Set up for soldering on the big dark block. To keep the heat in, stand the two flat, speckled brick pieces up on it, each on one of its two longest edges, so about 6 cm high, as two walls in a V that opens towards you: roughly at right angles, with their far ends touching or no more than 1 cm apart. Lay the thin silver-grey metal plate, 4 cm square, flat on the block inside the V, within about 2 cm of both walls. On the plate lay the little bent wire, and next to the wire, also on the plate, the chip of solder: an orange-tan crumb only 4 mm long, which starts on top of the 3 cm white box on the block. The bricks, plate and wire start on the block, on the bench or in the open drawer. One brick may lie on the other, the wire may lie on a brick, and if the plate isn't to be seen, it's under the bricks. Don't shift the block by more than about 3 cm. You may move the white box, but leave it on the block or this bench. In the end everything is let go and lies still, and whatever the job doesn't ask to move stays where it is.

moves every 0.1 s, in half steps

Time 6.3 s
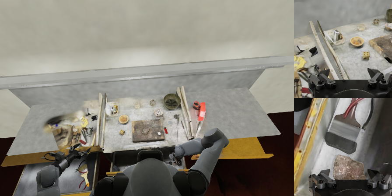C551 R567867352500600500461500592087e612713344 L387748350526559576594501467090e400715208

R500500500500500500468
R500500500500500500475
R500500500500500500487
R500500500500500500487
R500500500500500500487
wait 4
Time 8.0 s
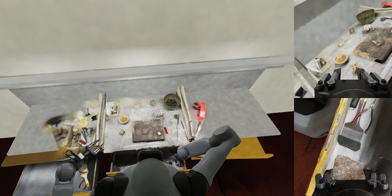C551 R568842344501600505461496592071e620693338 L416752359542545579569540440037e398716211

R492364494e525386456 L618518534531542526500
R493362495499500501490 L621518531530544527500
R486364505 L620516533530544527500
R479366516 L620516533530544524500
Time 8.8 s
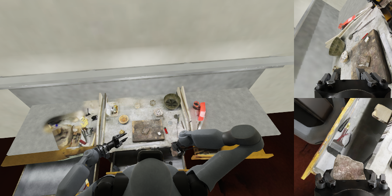C551 R552797355486599505443488581071e623660323 L462758374570535562506584446037e374713247

R415444597511464522490 L610522531528542529500
R412444597511464522490 L609524529528542529500
R412446597510464523490 L607528528529544533500
R413446595510464523490e478510535 L612540527530546537500e568334773
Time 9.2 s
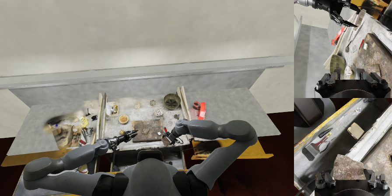C551 R534786372468595504427472562071e617659329 L483760380578538550476592468037e368682292

R416448595511466522490e477514537 L616536523529546533500e581422706
R419450590511466522490 L601524523525538526500
R432456577509472519490 L575516524520528520500
R444464566508478515490 L561510521517524517500
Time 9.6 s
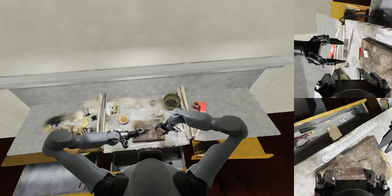C551 R519777387454589501420458543071e612661337 L502765384582545536455589492037e382671322

R459474547505486512490 L541508517512516511500
R472482535505490509490 L530506513509512508500
R488490519504496504490 L515506508505506503500
R494494508 L507502505
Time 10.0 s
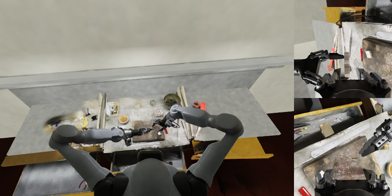C551 R514774392450587500419454537071e609662340 L507766386582547533451587500037e388670329

R497496503
R496496501
R496496501
R497498500
R499498501
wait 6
L512506505
L525512510
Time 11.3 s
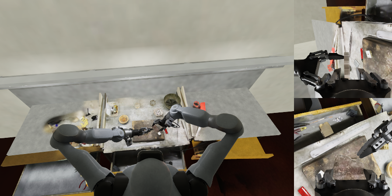C551 R514774393450587500419453537071e609662340 L509767387582546533451587500037e389671331

L538518512
L543522515
L535518512
L524514509
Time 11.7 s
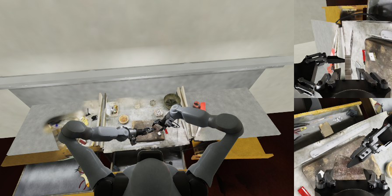C551 R514774393450587500419453537071e609662340 L516771389582546533451587501037e395673338

L511506506
L504502502
hold
hold
hold
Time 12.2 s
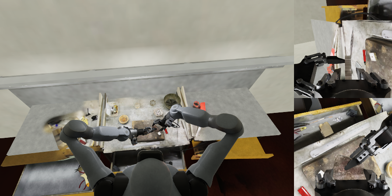C551 R514774393450587500419453537071e609662340 L517771390582546533451587500037e396674339

L499500501500500500464
L499500501500500500464
L500500500500500500475
L500500500500500500487
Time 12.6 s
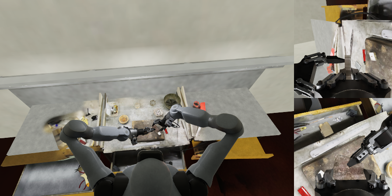C551 R514774393450587500419453537071e609662340 L517771390582546533451587500014e396674339

L499500499500500500487
L499500499500500500487
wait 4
R500500500499500499518
R500500500500500500518
R499500501500500500515
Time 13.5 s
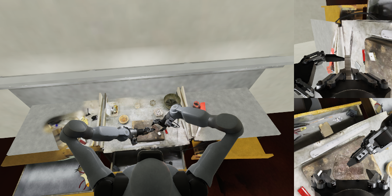C551 R514774393450587500420453537086e609662340 L517771390582547533451587500014e396674339

R500500500500500500505
hold
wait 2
R511484501
R521466500
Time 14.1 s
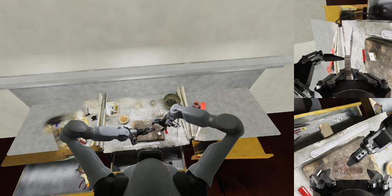C551 R515772393450586500419453537088e610661339 L517771390582547533451587500014e395674339

R535460506497506500500 L493502507493492498490
R543466510494510500500 L485504513485484495490
R549496526487526501500 L472510522472472487490
R552522537483540502500e520524496 L463514527461462483490
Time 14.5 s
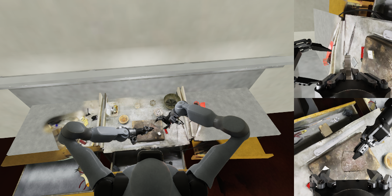C551 R523767396449586501426455549088e614661335 L512772394579547539457588480014e393676337

R562548546476552503500e520538504 L454520533456456483490
R566558551471558504500 L455514537455452479490
R573564555470560502500 L454518535455452479490
R576564556470562502500 L451518535453452480490
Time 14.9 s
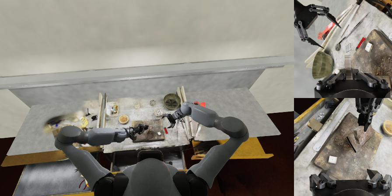C551 R535777406448585506454466582088e616668336 L502776401571551549484579441014e387681332

R576564556472562501500 L451516538453452480490
R576564556472562501500 L449514542456450480490e479528479
R575564554470562502500 L451516541456452480490e481528482
R575564554470562502500e502554517 L451516541455452479490
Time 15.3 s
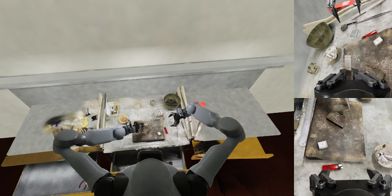C551 R549789418449586511497485599088e616675339 L492779409561559553519554418014e383685328

R566560551473556503500e497552518 L449516545454450482490
R554552546477552504500 L449516542454450482490
R532556536484534500500 L454514541459454480490
R507560526492518499500 L452514540460456482490
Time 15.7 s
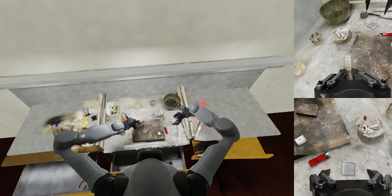C551 R558800426452586514527499596088e615683343 L482783417551569551553521418014e383687328

R489550515497508500500 L460516533464462484490
R488538508 L470516529468466485490
R491520502 L480530520479478492490
R496508501 L485538519489488496490
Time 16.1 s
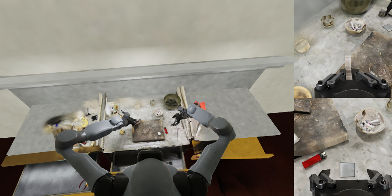C551 R556806427452587515529500596088e612687346 L476787421547574548570502429014e384689329

L491544508495494497490
L496540504
L499526499
L500512497
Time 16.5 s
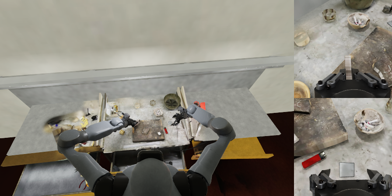C551 R556806428452587515529500596088e612687346 L475793422547574548571500430014e385692331

L503504500
L503504500
L503504500
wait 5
L501502499
L503504495
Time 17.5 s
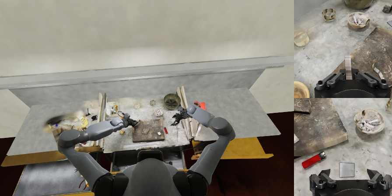C551 R556806428452587515529500596088e612688346 L475794422547574548571500430014e385692331

L503504495
L503506495
L502506496
L502508496
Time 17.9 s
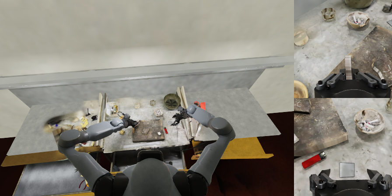C551 R556806428452587515529500596088e612688346 L475794422547574548571500430014e385693331

L501508499
L500508500
L499508499
L500500500
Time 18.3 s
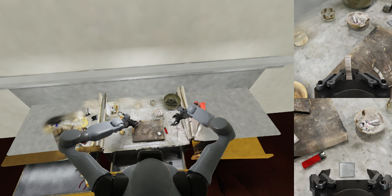C551 R556806428452587515529500596088e612688346 L476795422547574548571500430014e385693332

hold
hold
hold
hold
L500500500500500500521
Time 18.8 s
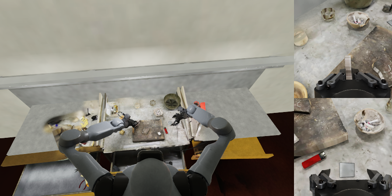C551 R556806428452587515529500596088e612688346 L476795422547574548571500430014e385693332

L500500500500500500521
L500500500501500499519
L500500500501500499506
hold
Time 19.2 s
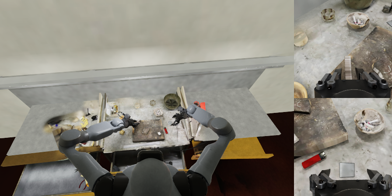C551 R556806428452587515529500596088e612688346 L476795422547574548571500430034e385693332

hold
hold
hold
L492488491
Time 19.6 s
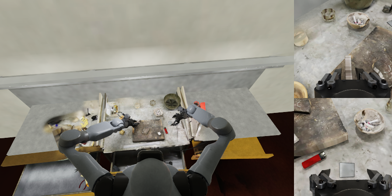C551 R556806428452587515529500596088e612688346 L475795422547574548571500430034e384693331

L484474482
L466452477
L456438472
L446444484
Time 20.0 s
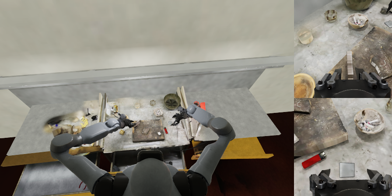C551 R556806428452587515529500596088e612688346 L468786417547574548571500430034e379689322

L449454494
L459470502
L470478502
L486490502
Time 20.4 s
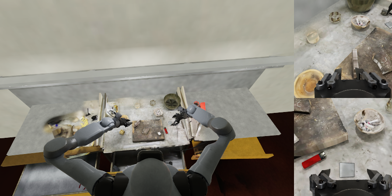C551 R556806428452587515529500596088e612688346 L461781416547574548571500430034e375687316

L493494504
L499496501
L499496501
hold
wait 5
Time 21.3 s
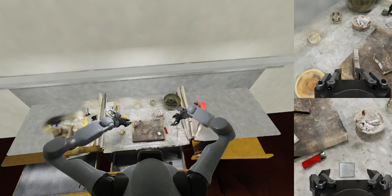C551 R556806428452587515529500596088e612688346 L460780417547574548571500430034e375687315

R500504500499500501468
R497508500499500501468
R497510497499500499476
R496508498499500499493
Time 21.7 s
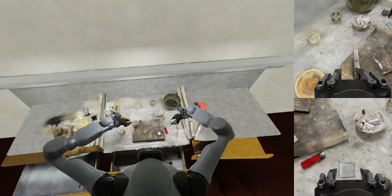C551 R556807428452587514530501596057e611688347 L460780417547574548571500430034e375687315

R496506498
R497508497
R499508499
R497510500
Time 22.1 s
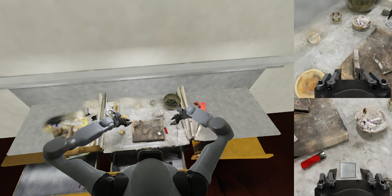C551 R555809427452587514530501596057e611689347 L460780417547574548571500430034e375687315

R497508500
R497506500
R497506500
R497506500
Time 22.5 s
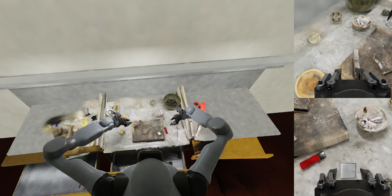C551 R555810427452587514530501596057e610690348 L460780417547574548571500430034e375687315

R497506500
R499506501
R500506500
R500506500
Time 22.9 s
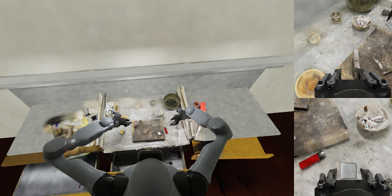C551 R554812427452587514530501596057e610691348 L460780417547574548571500430034e375687315

R500504500
R500504500
R500504500
R500506500
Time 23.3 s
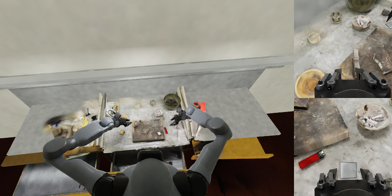C551 R554812427452587514530501596057e610691348 L460780417547574548571500430034e375687315

R500506500
R500506500
R500506497
R500508497
R500500500
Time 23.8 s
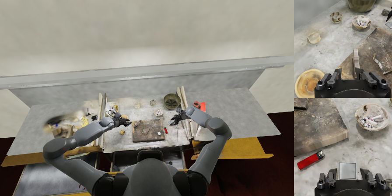C551 R554813428452586514530501596057e610692348 L460780417547574548571500430034e375687315

hold
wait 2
R501502499500500500494
R501502499500500500494
R501502499500500500487
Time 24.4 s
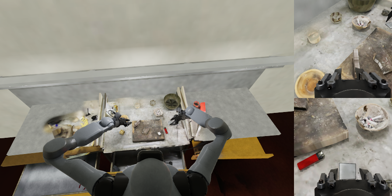C551 R554812428452586514530501596052e609692348 L460780417547574548571500430034e375687315

R501502499500500500487
R503502500500500500487
R503502500500500500487
R503502500500500500487
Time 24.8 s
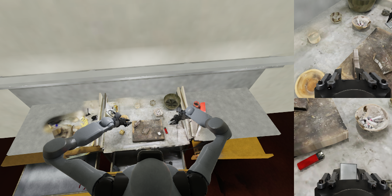C551 R554812428452586514529501596040e609692348 L460780417547574548571500430034e375687315

R501502499500500500487
R501502499500500500494
R501502499500500500494
R501502499500500500494
